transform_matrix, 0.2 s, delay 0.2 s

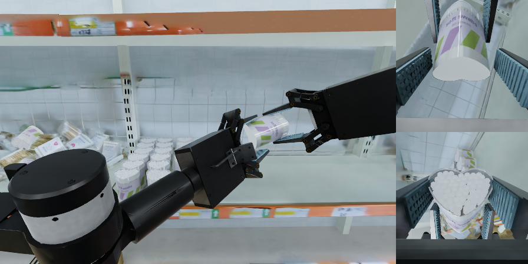R 498 -173 203, 66 63 -41, -21 -37 -90, 58. L 484 -132 188, 73 -68 8, -21 -34 -92, 71. Base. Camera 93 0 318, 95 -1 -30, -1 -100 0
right matrix: 0.722 -0.211 0.659 0.498 -0.683 -0.371 0.629 -0.173 0.112 -0.904 -0.412 0.203; gripper: 0.058
left matrix: -0.649 -0.211 0.731 0.484 -0.651 -0.343 -0.677 -0.132 0.394 -0.915 0.085 0.188; gripper: 0.071
base: 0.000 0.000 0.000

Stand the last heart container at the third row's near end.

right matrix: 0.722 -0.209 0.660 0.498 -0.683 -0.372 0.629 -0.173 0.114 -0.904 -0.411 0.203; gripper: 0.053
left matrix: -0.648 -0.210 0.733 0.501 -0.652 -0.344 -0.675 -0.108 0.394 -0.915 0.086 0.177; gripper: 0.073
